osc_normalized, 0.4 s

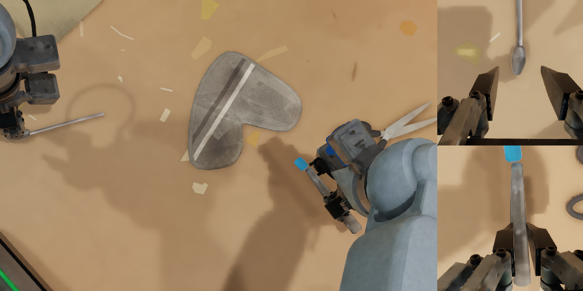R 449 -201 59, 3 16 -99, 99 -17 0, 14. L 177 254 60, -14 9 -99, -51 -86 0, 42. Camera 194 -197 960, 20 20 -96, 70 -71 0

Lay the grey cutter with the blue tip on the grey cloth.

[0.031, 0.184, 0.015, 0.003, -0.009, -0.427, 1.00, 0.000, 0.000, 0.000, 0.000, 0.000, 0.000, 0.18]
